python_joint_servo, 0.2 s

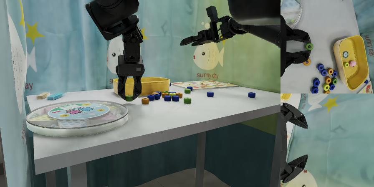R joints -1 -9 -1 -119 -9 41 7, 591 -225 219, 94 15 -29, 16 -99 -1, 92. L joints -7 74 -45 -123 77 31 28, 341 256 26, 46 -20 -86, -41 -91 0, 25. Camera -363 626 194, 84 -50 -19, -51 -86 0
right.servo_j([-0.018, -0.156, -0.025, -2.075, -0.150, 0.716, 0.130])
right.gripper.move(0.092)
left.servo_j([-0.122, 1.296, -0.787, -2.149, 1.342, 0.543, 0.486])
left.gripper.move(0.025)

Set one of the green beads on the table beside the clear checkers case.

left.servo_j([-0.117, 1.290, -0.795, -2.136, 1.317, 0.534, 0.469])
left.gripper.move(0.015)
